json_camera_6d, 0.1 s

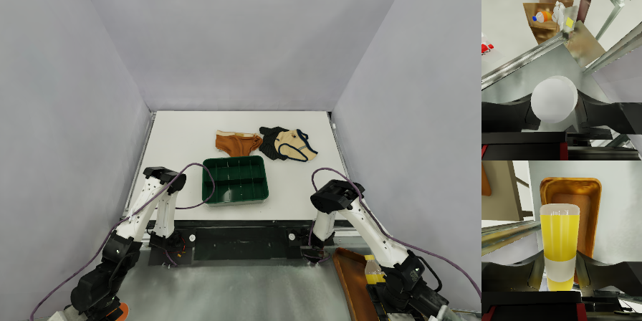R 477 467 668, 19 84 51, -98 13 16, 57. L -421 475 584, -47 88 3, -85 -46 27, 58. Camera 943, 0 -52 -85
{"right": {"position": [0.477, 0.467, 0.668], "rotation": [-0.067, 0.533, -0.844, -0.979, 0.128, 0.158], "gripper": 0.057}, "left": {"position": [-0.421, 0.475, 0.584], "rotation": [-0.253, -0.105, -0.962, -0.847, -0.457, 0.272], "gripper": 0.058}}

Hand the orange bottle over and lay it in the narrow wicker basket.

{"right": {"position": [0.483, 0.440, 0.678], "rotation": [0.047, 0.537, -0.842, -0.974, 0.212, 0.081], "gripper": 0.038}, "left": {"position": [-0.438, 0.444, 0.600], "rotation": [-0.331, -0.108, -0.937, -0.776, -0.534, 0.336], "gripper": 0.038}}
